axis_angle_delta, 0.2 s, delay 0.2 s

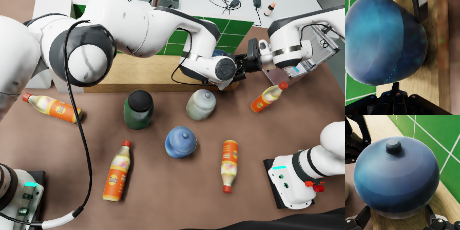R 487 -303 104, 25 63 -74, 93 -37 0, 90. L 481 -179 112, 63 -18 -75, -77 -6 -64, 0. Camera -121 199 815, 44 -25 -86, -10 -97 23

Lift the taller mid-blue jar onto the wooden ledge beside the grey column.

right position: -0.4 -0.4 0.1; rotation: 0.52 0.06 0.85 0.9
left position: -0.3 1.0 0.2; rotation: -0.24 -0.69 -0.69 0.7; gripper: 0.0
